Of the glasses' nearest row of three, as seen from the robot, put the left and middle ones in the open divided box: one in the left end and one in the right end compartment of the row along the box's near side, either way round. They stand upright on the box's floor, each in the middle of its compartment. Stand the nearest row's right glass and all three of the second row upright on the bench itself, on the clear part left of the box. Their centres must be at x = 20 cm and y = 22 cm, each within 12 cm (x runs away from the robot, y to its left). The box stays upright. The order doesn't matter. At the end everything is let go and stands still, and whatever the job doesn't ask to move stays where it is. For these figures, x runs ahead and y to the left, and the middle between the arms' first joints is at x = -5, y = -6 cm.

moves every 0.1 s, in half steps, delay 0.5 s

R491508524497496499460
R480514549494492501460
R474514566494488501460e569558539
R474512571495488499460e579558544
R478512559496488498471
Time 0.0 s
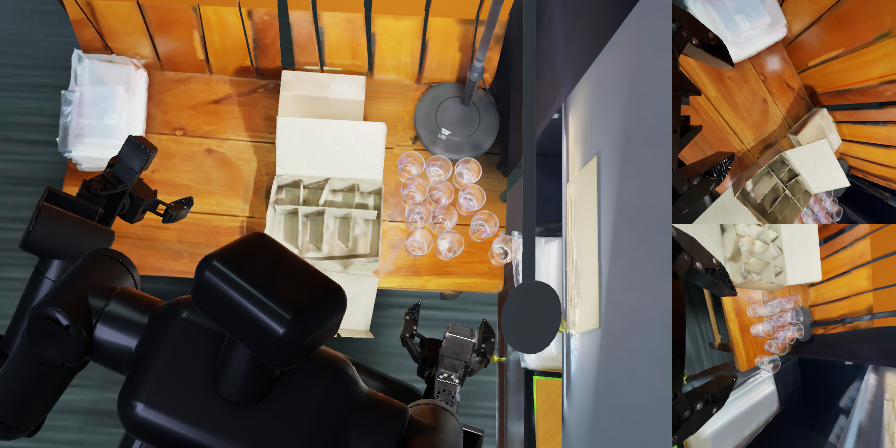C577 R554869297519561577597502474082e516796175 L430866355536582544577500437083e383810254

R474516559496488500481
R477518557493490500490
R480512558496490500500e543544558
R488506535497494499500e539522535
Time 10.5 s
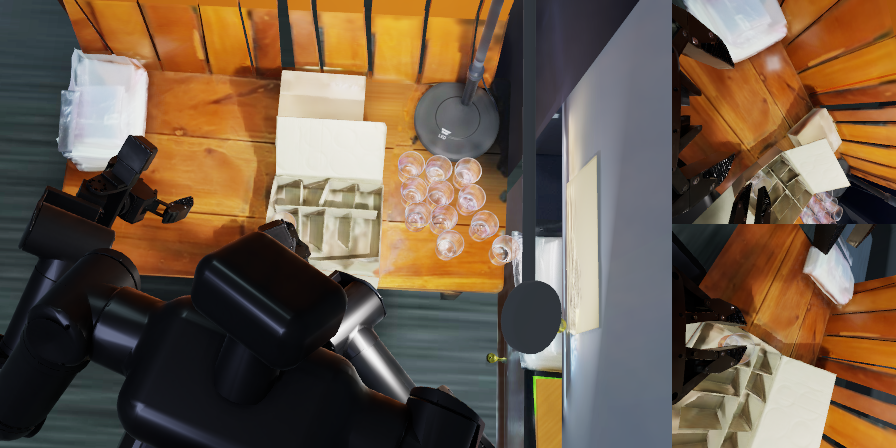C577 R472886334474571566593501537005e543828233 L430866355536582544577500437083e383810254

R501504497
R501488497
R502474496
R500456500500500500540
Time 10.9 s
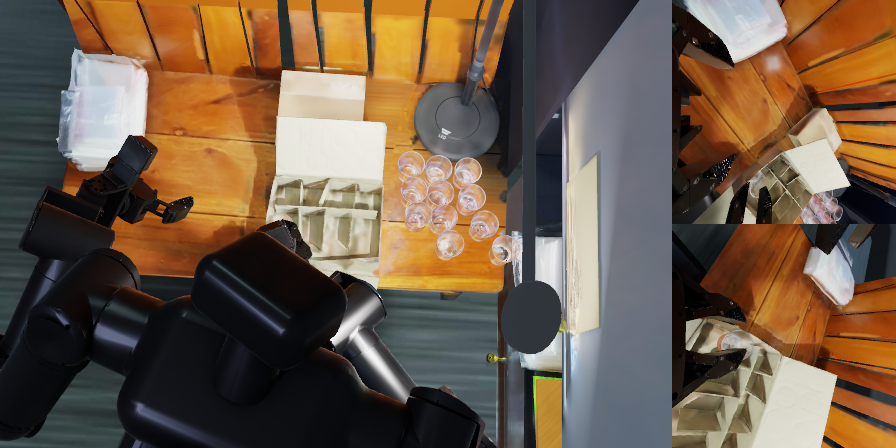C577 R472886335473570566593501537015e543828233 L430866355536582544577500437083e383810254

R500452500500500500540
R498468501500500500540
R503490501500500500522
R502502499498500501511
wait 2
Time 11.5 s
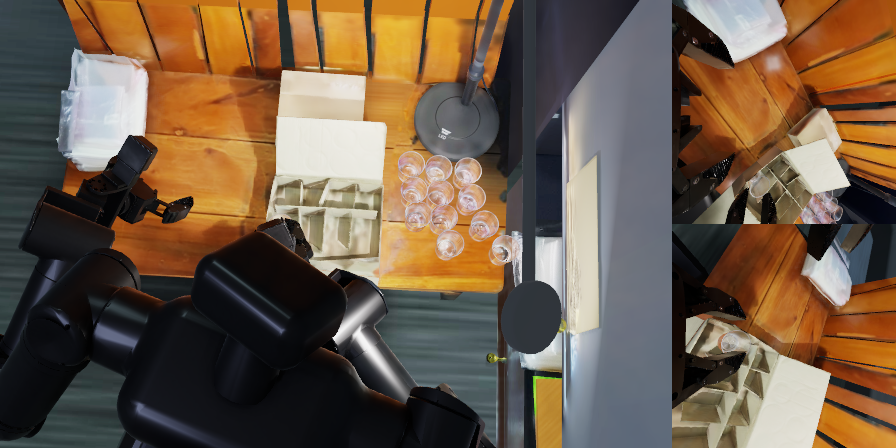C577 R472880334474571566593500537033e543828233 L430866355536582544577500437083e383810254

R501502497
R501502497
hold
hold
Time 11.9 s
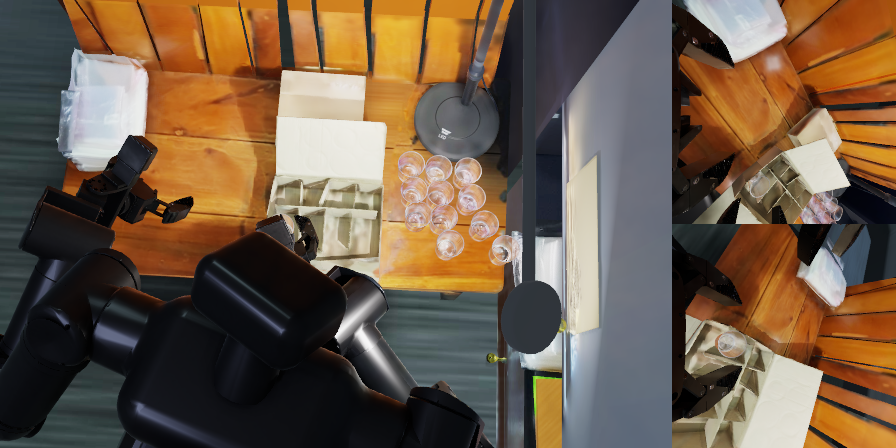C577 R472877335474571566593500537064e542828233 L430866355536582544577500437083e383810254

hold
R508502502e501500495
R533502513499508503500e503498485
R572502525499516505500e503498473
R611506533500522507500e505496460
R648510532501528506500e505492449
R674514522500532504500e505490441
R694514503498532501500e504486440
R706512485499530498500e505484437
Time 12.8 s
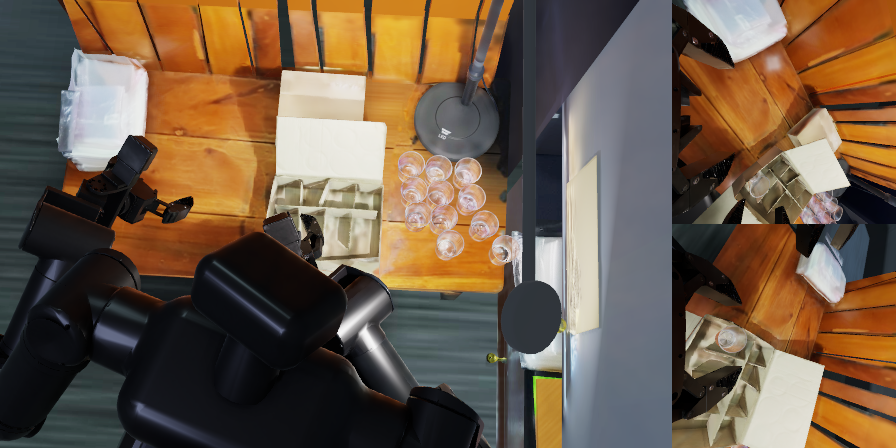C577 R476878336474571566594503534064e542828231 L430866355536582544577500437083e383810254

R706510469500528496500e507480436
R691506454499524491500e505480441
R661500451498520489500e504480451
R622496455498514492500e504484463
